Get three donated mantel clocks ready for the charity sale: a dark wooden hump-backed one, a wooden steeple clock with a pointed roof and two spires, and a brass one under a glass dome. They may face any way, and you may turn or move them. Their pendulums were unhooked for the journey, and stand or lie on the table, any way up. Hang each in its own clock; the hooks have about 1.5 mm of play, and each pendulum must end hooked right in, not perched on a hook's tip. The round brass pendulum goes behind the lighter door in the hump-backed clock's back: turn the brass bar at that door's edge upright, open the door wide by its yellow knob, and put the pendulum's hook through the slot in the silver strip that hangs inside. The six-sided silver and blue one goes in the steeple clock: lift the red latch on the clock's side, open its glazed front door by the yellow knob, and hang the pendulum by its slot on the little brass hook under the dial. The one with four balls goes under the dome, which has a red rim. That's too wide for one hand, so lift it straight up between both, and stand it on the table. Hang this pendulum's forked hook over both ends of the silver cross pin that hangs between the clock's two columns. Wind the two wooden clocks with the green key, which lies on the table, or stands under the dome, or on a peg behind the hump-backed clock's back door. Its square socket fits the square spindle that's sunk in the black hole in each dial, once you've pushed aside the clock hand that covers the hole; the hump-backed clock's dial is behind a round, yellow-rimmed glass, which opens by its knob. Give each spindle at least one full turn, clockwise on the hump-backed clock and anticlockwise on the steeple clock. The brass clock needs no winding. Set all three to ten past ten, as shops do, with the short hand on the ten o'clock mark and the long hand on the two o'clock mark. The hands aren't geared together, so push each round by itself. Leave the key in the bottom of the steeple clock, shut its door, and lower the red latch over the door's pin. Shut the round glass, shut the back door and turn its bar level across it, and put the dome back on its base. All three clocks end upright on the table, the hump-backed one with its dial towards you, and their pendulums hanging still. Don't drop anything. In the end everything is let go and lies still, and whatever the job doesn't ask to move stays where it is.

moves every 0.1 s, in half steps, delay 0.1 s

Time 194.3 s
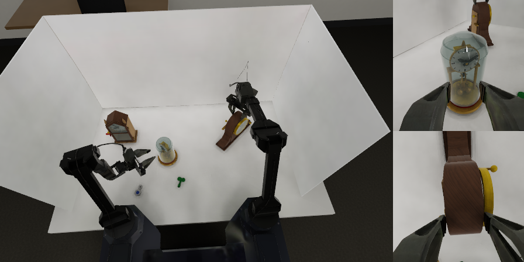C558 R550731420498600496571499429050 L440742368578524558559506419039

R533474503506566497490
R533476503506566497490
R533476503506566497490
R533476503506566497490
R533476503506566497490
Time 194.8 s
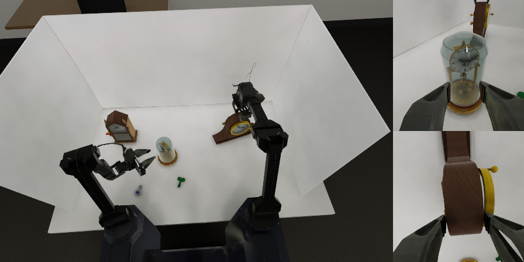C558 R553731419498600497530498405050 L440742368578524558559506419039

R533476503506566497490
R533476503506566497490
R531482501506546497490
R527488502506524497490
R524494500504512497490
